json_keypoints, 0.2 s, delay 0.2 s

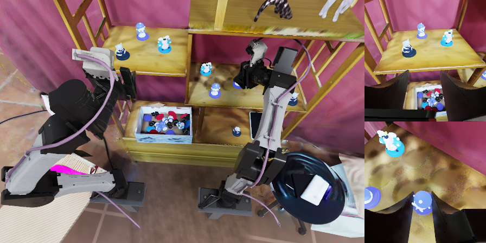R 394 -232 338, 73 54 -42, 60 -80 -1, 30. L 209 147 505, 99 -8 8, -8 -100 -1, 58. Camera -196 -47 900, 54 3 -84, 8 -100 1
{"right": {"points": [306.3, -297.2, 388.4, 379.0, -212.1, 338.4, 408.5, -252.0, 338.1]}, "left": {"points": [90.3, 156.8, 495.2, 206.2, 108.0, 504.7, 212.6, 185.7, 505.5]}}

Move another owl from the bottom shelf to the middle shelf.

{"right": {"points": [308.4, -296.2, 385.7, 384.4, -216.2, 335.6, 405.1, -243.5, 335.2]}, "left": {"points": [90.3, 156.6, 494.9, 206.3, 107.6, 504.4, 212.7, 185.7, 505.2]}}
